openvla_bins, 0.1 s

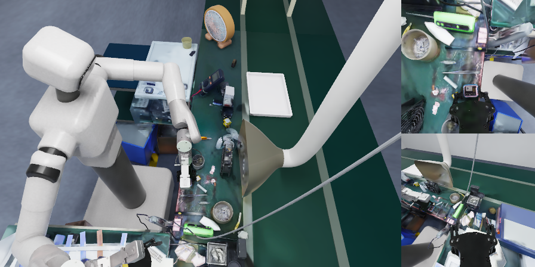R -125 380 741, 77 12 62, 31 78 -54, 70. L -64 227 1130, 1 79 61, -100 5 -4, 43. Camera 1099, 0 -56 -83

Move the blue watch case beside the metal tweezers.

128 128 128 128 128 128 255 128 128 128 128 128 128 118
